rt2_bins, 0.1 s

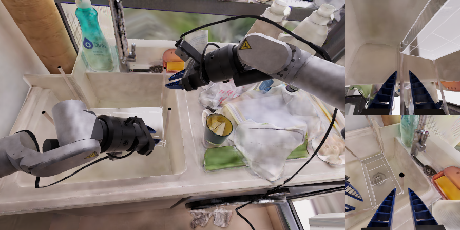R 525 -76 78, 33 65 -68, 90 -44 2, 30. L 366 -22 -13, 31 -61 -73, 89 45 1, 29. Camera 115 7 507, 53 -15 -83, -10 -99 12

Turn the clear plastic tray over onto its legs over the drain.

0 128 128 128 128 128 128 180 128 130 127 128 128 129 179
